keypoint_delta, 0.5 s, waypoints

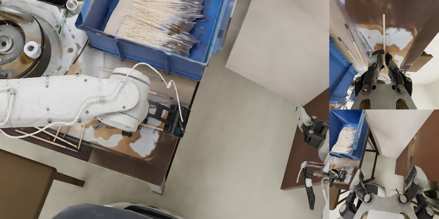R 301 713 167, 13 60 79, 99 2 -17, 120. L -71 960 204, 1 100 4, -27 4 -96, 3. Camera 996, 0 97 24, 100 0 0

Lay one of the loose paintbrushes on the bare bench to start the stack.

L488504464499500503497501494
